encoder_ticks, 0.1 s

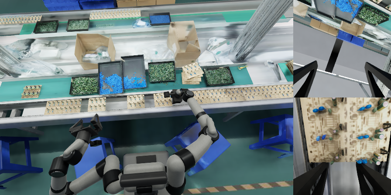R joints -54 49 -51 -79 0 13 -74, 521 -253 -19, 0 25 -97, 100 0 0, 51. L joints 33 75 126 -134 22 -47 -84, 279 256 376, 92 1 -39, -14 94 -32, 89. Camera 38 -25 1090, 43 -2 -90, -7 -100 -2
1429,2608,1467,1147,2048,2191,1206,51,2426,2907,3482,526,2293,1517,1094,89

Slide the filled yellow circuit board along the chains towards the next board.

1424,2606,1458,1128,2054,2211,1212,52,2426,2907,3482,526,2293,1517,1094,89
